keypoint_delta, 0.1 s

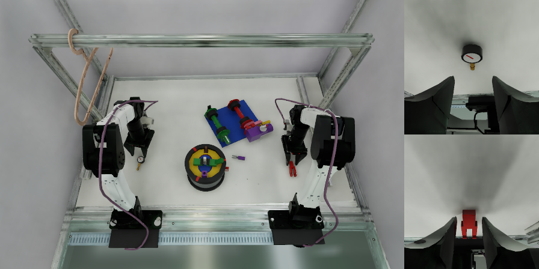R 355 953 414, -1 97 -22, 100 0 -5, 36. L -308 908 445, -5 99 -11, 98 3 -20, 51. Camera 969, -3 86 51, 100 4 0

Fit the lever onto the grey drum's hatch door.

R500500500500501502500501502 L500500500504500499496500501
